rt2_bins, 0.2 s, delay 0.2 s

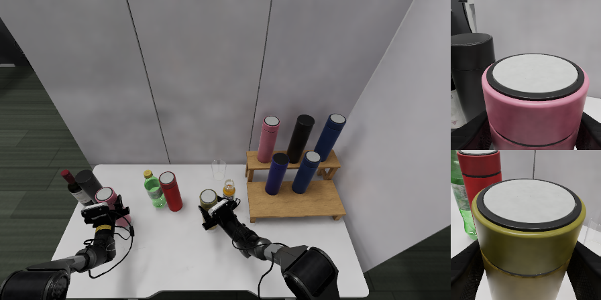R 375 -2 182, 74 64 -22, 65 -76 0, 64. L 380 370 185, 93 28 -23, 29 -96 0, 64. Camera -48 -63 962, 66 0 -75, 1 -100 1

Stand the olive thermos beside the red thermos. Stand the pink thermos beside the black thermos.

0 148 145 129 129 127 128 119 153 136 125 128 127 128 119
